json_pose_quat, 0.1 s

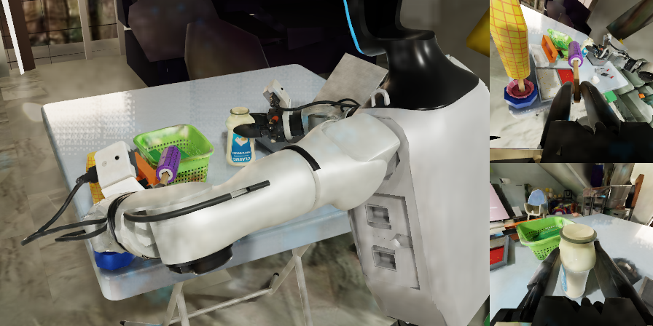R 434 -181 76, 84 51 -17, 52 -85 -1, 44. L 288 161 138, 48 -81 -35, -67 -59 44, 9. Camera -261 594 571, 58 -66 -48, -75 -66 0
{"right": {"position": [0.434, -0.181, 0.076], "rotation": [0.178, -0.738, -0.202, -0.619], "gripper": 0.044}, "left": {"position": [0.288, 0.161, 0.138], "rotation": [0.395, 0.791, -0.220, 0.413], "gripper": 0.009}}

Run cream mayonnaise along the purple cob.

{"right": {"position": [0.435, -0.179, 0.078], "gripper": 0.000}, "left": {"gripper": 0.000}}
